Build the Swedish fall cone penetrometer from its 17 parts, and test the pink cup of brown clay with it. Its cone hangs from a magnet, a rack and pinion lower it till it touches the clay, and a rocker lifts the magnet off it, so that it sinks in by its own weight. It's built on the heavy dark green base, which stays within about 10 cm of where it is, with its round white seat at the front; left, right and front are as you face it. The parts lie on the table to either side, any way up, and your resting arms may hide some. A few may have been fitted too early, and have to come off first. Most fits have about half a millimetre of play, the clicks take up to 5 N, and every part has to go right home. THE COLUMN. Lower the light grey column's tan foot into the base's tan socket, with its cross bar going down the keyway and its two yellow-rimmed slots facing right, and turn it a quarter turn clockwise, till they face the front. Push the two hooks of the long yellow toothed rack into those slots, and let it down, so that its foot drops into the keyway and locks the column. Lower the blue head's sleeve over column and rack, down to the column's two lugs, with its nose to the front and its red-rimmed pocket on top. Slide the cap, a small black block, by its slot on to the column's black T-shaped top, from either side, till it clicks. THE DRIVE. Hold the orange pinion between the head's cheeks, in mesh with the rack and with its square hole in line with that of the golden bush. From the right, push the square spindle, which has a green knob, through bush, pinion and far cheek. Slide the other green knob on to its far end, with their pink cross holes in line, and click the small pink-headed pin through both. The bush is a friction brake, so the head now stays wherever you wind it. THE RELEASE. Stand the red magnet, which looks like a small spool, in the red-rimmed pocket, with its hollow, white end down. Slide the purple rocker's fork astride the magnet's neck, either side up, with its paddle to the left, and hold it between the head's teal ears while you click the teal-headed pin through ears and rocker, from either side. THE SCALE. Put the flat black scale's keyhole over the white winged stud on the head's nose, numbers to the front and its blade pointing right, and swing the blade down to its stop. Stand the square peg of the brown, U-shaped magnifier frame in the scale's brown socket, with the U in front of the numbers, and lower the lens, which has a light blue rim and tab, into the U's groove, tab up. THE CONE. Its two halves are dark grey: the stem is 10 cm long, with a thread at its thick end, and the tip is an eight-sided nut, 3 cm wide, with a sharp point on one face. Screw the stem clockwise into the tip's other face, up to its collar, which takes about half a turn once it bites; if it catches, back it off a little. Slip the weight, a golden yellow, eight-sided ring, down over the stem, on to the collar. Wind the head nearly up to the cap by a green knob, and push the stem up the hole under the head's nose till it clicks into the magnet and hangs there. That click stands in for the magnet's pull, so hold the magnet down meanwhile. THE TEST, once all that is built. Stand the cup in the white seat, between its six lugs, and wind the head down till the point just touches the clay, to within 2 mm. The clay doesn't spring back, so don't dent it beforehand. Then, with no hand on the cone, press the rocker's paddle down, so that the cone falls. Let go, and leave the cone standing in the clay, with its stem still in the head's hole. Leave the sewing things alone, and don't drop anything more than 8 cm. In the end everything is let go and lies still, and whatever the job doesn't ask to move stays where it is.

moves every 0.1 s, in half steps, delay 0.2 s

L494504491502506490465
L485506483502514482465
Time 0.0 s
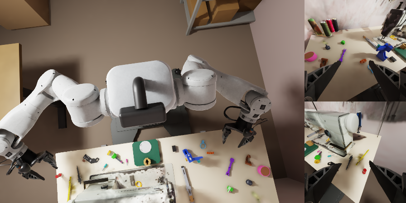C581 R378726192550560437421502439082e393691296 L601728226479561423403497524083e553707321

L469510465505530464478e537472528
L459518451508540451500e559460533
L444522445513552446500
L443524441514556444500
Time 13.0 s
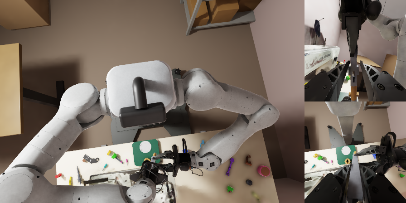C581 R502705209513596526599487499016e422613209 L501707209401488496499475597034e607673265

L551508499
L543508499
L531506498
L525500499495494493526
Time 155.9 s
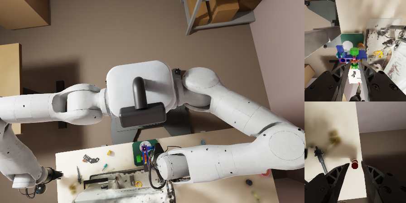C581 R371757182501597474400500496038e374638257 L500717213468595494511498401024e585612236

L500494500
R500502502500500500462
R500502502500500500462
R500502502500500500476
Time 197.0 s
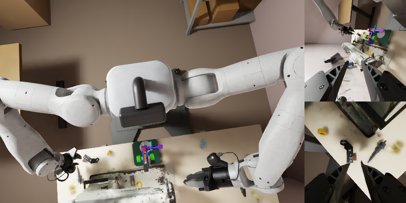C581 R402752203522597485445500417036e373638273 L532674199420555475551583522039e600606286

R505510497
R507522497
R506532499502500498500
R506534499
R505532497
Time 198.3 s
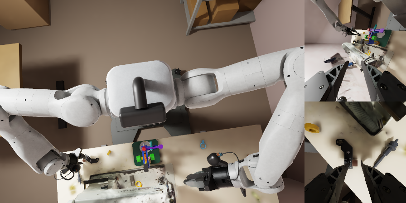C581 R404762202522597486445501417036e372643266 L532674199420555475551583522039e600606286

R500500498500500500478
R500500498500500500488
R500500500500500500488
R500500500500500500488
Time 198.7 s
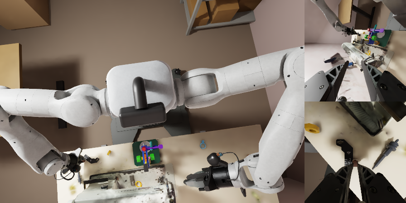C581 R404763202522597486445501417014e372643266 L532674199420555475551583522039e600606286

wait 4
R500494500 L495504497500500500489
R500486500 L489508496500500500489
R504466499500498498490 L477516493500502500493
R508450500 L465522493
R524432501502490492490 L460526496
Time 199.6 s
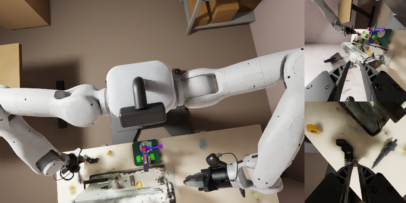C581 R404762202522597487444501417014e372643267 L531674199421555475551583522029e600606286

R540420504503480486490 L458526495
R556412504502474480490 L468520497
R566408508505470475490 L477514501
R570408509504468472490 L487506501
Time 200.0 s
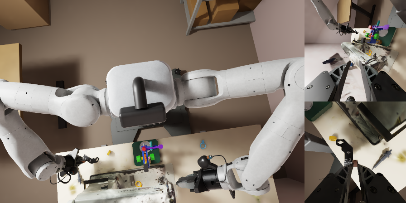C581 R411747204531595493453508412014e373639272 L524679196421555475551583521029e601607279

R568408506501468474490 L491502502
R569408510500470471490 L494500501
R572408509500470469490 L496498501
R572416507499472473490 L496498501
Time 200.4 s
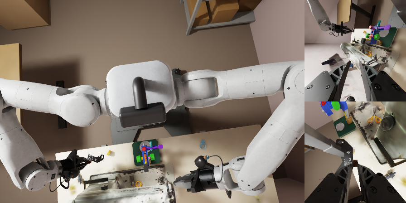C581 R425728207549587505477519405014e373639273 L523681196420555476551583522029e601607277

R575420502497476475490 L496498501
R588436492498482481490
R596450481499488487490
R603460477498492491490
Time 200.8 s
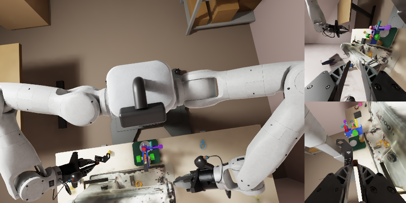C581 R440712208563576516498522402014e373642270 L522681196420555476551583522029e601607277

R604466473497494493490
R608468472497494493490
R608468472499494496490
R606468473499494496490
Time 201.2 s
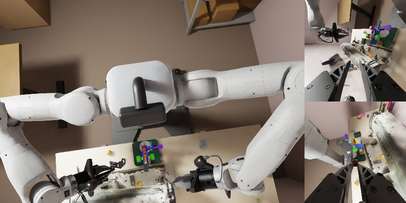C581 R461704203567572518503521402014e373648257 L522681196420555476551583522029e601607277

R607468469497494493490
R605468469497494493490
R607468469499496496490
R600468470499496496490
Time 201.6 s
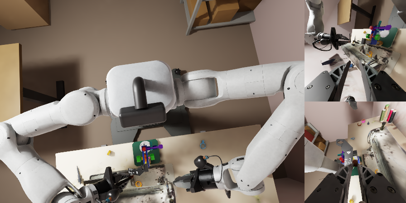C581 R480699198568570520507521402014e378654240 L522681196420555476551583522029e601607277

R596470473499496494490
R570478478
R548484486
R522492490
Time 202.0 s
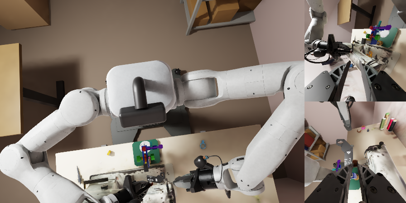C581 R502693192570568522511520403014e390659222 L522681196420555476551583522029e601607277

R507496497
hold
hold
hold
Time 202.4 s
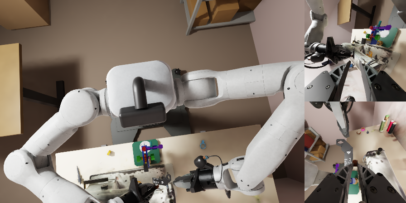C581 R507691190570568522511520403014e394660218 L522681196420555476551583522029e601607277

L496504499
L493506496
L482512496
L475518493
L473520494
L474522497
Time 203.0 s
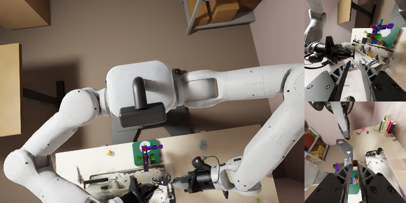C581 R506691190570568522511520403014e394660218 L520682195420555475551583521029e600607274

L480518498
L484514499
L490508498
L496504499
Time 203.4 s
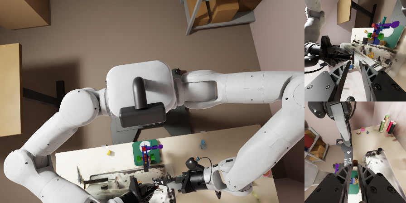C581 R506691190570568522511520403014e394660218 L515685194420555475551583522029e599607269

hold
hold
hold
hold
